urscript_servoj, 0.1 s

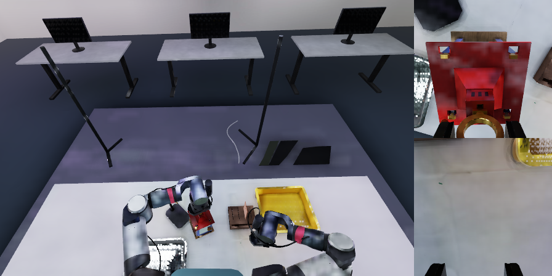R joints -50 -87 50 -134 -70 73 -24, 240 -267 180, 0 0 -100, 0 -100 0, 45. L joints -104 47 -72 -94 89 89 -8, 371 50 268, 0 0 -100, 41 -91 0, 38. Camera -84 -27 1337, 69 3 -73, 1 -100 -3
servoj([-0.8791, -1.5266, 0.8684, -2.3443, -1.2179, 1.2708, -0.4222]) # right
rq_move(4) # right
servoj([-1.8236, 0.8124, -1.2521, -1.6358, 1.5466, 1.5518, -0.1383]) # left
rq_move(43) # left

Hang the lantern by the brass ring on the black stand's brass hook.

rq_move(0) # right
servoj([-1.8145, 0.8589, -1.2426, -1.6615, 1.5488, 1.5455, -0.1607]) # left
rq_move(255) # left
